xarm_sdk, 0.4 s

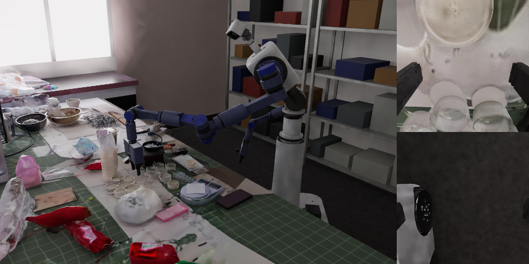R 270 -432 -267, 24 -2 -97, -1 -100 2, 82. L 745 505 57, -4 -2 -100, 63 -78 -1, 67. Base. Head 26 61. Camera 178 2027 839, 16 -93 -34, -99 -17 0
right.set_servo_cartesian([269.6, -432.1, -267.5, 178.9, -13.6, -0.6])
right.set_gripper_position(849)
left.set_servo_cartesian([745.0, 505.3, 57.1, -179.4, 2.6, 39.0])
left.set_gripper_position(698)
base.move(0.0, 0.0, 0.0)
head.move(26.0, 61.0)

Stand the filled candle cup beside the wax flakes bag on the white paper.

right.set_servo_cartesian([269.3, -432.3, -267.5, 178.9, -13.6, -0.6])
right.set_gripper_position(839)
left.set_servo_cartesian([768.1, 541.1, 56.7, -180.0, 0.5, 40.2])
left.set_gripper_position(691)
base.move(0.1, 0.0, 0.0)
head.move(25.9, 60.9)
